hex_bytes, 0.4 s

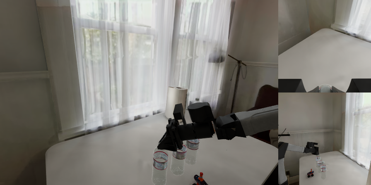R 92 358 465, -88 36 31, 33 0 94, 24. Camera 551, 0 28 96, 100 -1 0

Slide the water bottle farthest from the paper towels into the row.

8028027F9800800800FFF
